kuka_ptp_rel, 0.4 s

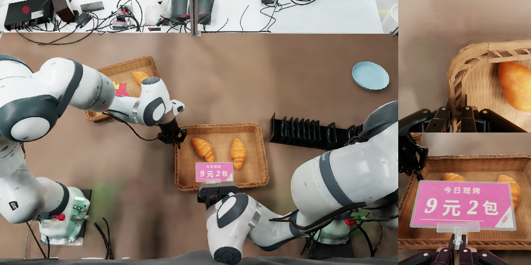R joints 108 8 -4 -139 -53 124 139, 40 -72 128, 67 3 -74, 5 -100 0, 8. L joints -49 22 -6 -131 -37 144 -24, 249 84 42, -33 -20 -92, 6 -98 19, 13. Camera -180 -18 1075, 43 0 -90, 0 -100 0

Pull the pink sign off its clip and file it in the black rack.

R: PTP_REL {A1 0.58, A2 -9.68, A3 0.78, A4 0.91, A5 4.73, A6 -7.82, A7 -8.24}
R: GRIP(0.0)
L: GRIP(0.0)
